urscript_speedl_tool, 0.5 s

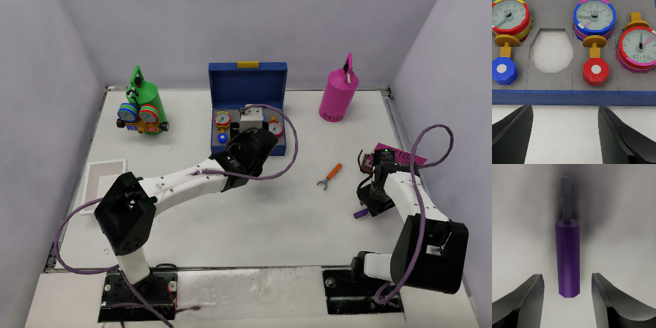R 380 889 391, 32 94 14, 39 0 -92, 34. L 12 748 549, -2 35 94, 100 0 2, 45. Camera 939, 0 85 52, 100 0 0

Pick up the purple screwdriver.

speedl(in_tool([-0.009, 0.006, 0.029, -0.02, -0.01, 0.00]), a=5) # right
rq_move(161) # right
speedl(in_tool([0.000, 0.000, 0.000, 0.00, 0.00, 0.00]), a=5) # left
rq_move(134) # left
